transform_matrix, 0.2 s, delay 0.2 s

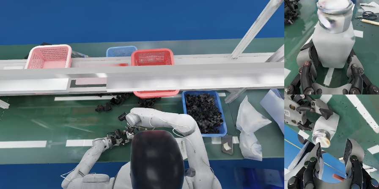R 351 104 139, -11 13 -99, 66 -73 -17, 51. L 330 137 48, 33 -93 -17, -94 -34 0, 58. Camera 64 23 1325, 44 1 -90, -1 -100 -2
right matrix: 0.743 0.660 -0.114 0.351 0.670 -0.732 0.128 0.104 0.001 -0.171 -0.985 0.139; gripper: 0.051
left matrix: 0.056 -0.941 0.333 0.330 -0.165 -0.337 -0.927 0.137 0.985 -0.003 -0.174 0.048; gripper: 0.058

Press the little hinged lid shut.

right matrix: 0.740 0.662 -0.117 0.347 0.673 -0.729 0.130 0.073 0.001 -0.175 -0.985 0.181; gripper: 0.068
left matrix: 0.056 -0.941 0.332 0.326 -0.165 -0.337 -0.927 0.148 0.985 -0.003 -0.174 0.052; gripper: 0.100
